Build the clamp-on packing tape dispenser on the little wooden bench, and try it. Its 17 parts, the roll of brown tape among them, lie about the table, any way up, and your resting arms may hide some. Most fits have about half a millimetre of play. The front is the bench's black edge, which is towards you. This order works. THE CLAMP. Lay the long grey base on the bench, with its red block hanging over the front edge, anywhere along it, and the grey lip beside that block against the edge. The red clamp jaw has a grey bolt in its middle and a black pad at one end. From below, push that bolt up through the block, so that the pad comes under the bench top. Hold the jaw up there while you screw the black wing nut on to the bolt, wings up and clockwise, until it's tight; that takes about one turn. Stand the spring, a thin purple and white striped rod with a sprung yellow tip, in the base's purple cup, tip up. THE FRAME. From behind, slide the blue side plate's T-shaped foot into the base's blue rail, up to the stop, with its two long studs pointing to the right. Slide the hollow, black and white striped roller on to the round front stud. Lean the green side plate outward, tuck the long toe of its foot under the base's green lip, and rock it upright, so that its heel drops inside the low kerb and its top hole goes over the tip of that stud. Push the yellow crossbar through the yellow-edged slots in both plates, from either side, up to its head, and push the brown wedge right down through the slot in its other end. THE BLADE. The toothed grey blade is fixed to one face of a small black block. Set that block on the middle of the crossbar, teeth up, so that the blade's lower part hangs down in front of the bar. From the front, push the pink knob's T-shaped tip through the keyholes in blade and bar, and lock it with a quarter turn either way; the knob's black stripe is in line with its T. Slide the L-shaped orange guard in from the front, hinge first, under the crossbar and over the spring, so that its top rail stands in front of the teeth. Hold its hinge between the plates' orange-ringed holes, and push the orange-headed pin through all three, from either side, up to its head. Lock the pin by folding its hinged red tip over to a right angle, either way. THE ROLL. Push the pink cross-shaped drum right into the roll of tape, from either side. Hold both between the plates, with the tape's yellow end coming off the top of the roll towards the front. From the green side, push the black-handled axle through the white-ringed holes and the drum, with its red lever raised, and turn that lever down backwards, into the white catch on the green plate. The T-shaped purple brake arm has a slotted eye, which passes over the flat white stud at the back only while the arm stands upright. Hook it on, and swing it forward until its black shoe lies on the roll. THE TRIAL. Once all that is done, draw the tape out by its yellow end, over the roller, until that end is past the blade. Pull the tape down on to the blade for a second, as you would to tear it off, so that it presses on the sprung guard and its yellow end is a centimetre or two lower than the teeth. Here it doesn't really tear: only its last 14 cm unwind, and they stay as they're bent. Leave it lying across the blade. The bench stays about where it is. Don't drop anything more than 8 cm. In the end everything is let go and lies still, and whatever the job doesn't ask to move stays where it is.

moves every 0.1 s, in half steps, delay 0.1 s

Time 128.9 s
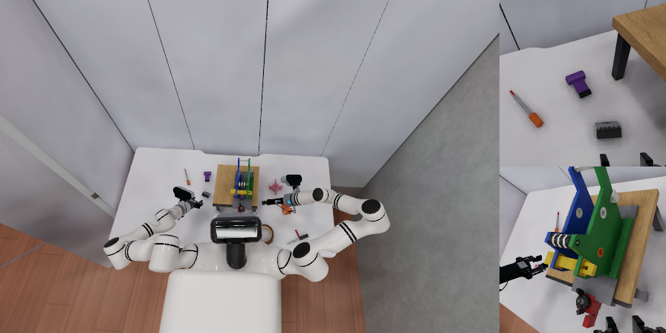C561 R523806373438576521578556529022e604710327 L436847393524578558592501462037e382763309

L515534523
L513514516
L506504505
hold
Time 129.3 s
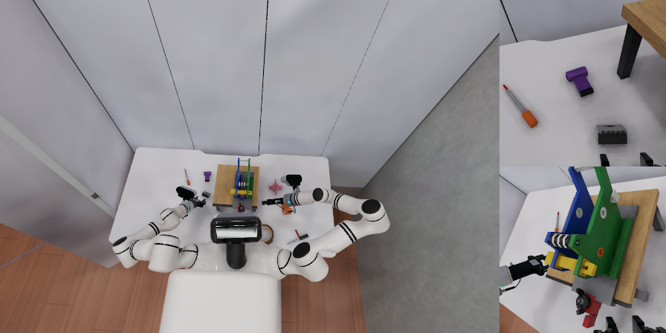C561 R523806373438576521578556529022e604710327 L438851396524578558593499462037e385768311

hold
hold
hold
L503512513500500503517
L508524525500500503517
